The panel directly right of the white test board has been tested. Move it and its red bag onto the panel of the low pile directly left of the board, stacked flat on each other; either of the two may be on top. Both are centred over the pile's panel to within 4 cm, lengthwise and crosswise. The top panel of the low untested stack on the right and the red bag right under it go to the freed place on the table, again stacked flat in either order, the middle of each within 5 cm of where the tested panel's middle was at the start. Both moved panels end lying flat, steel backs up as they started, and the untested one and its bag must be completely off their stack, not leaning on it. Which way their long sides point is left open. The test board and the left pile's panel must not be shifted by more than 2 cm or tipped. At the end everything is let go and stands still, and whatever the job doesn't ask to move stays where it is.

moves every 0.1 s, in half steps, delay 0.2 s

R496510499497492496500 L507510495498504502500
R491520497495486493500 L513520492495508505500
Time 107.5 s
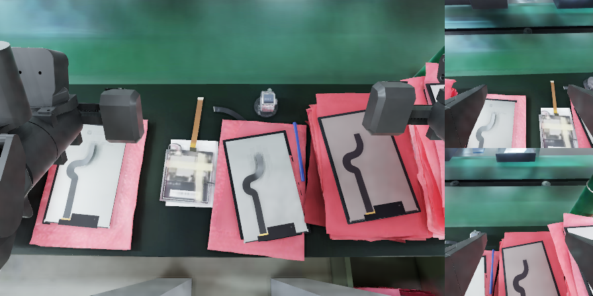C571 R565599305501562579600501498086 L451598304502565576600501496087

R488524498495482491500 L517524489493512507500
R491518497497484492500 L513520490495510507500
R490520498495484493500 L515522490495510507500
R487522496495482491500 L517522489495510505500
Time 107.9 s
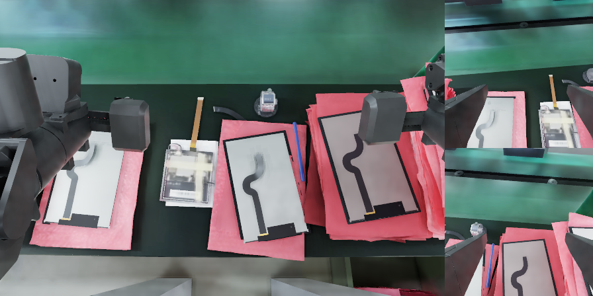C571 R564602304497564577600496508086 L453602302504567574599504491086

R493514497497488494500 L509514493496506503500
R493514497497488494500 L509514493497506505500
R491518497497486492500 L513518492497508507500
R493514497497490494500 L511516494497508505500
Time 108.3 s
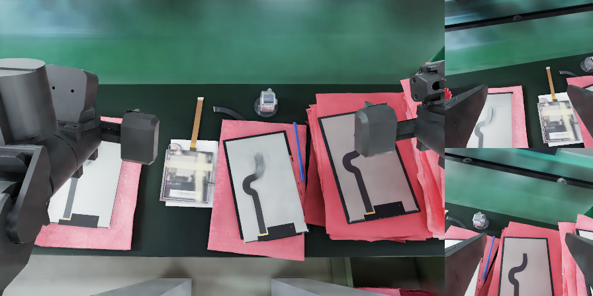C571 R562605303492566574598492518086 L456605301506569572599507485086

R492516499497488494500 L509514493497508505500
R490518498495484495500 L513518490497508505500
R489524496495482491500 L518524487495512507500
R491520497495484493500 L513522490495508505500
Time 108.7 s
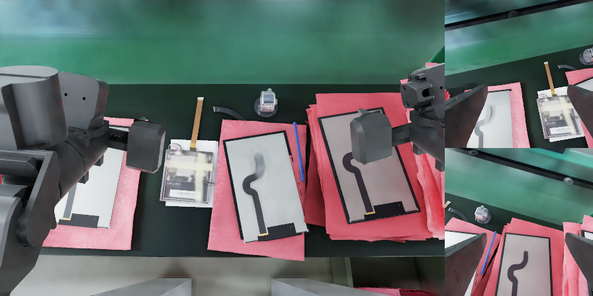C571 R561609303488568572596489527086 L458608299508571570597510479086

R491522497495484493500 L515520492495510505500
R490520498497482490500 L515522490495510507500
R487522496495482491500 L517524489495510507500
R489522496495484493500 L515522490495510507500
